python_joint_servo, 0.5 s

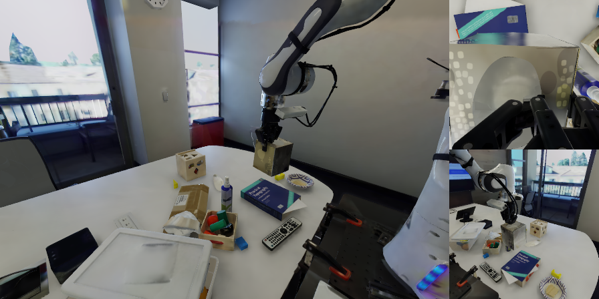R joints 5 4 -22 -138 4 142 -8, 478 -141 321, 1 1 -100, 24 97 2, 24. Camera 160 495 590, 61 -70 -37, -76 -66 0
arm.servo_j([0.081, 0.066, -0.375, -2.402, 0.067, 2.486, -0.131])
arm.gripper.move(0.024)

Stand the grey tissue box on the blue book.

arm.servo_j([-0.086, 0.480, -0.257, -2.298, 0.326, 2.763, -0.551])
arm.gripper.move(0.012)
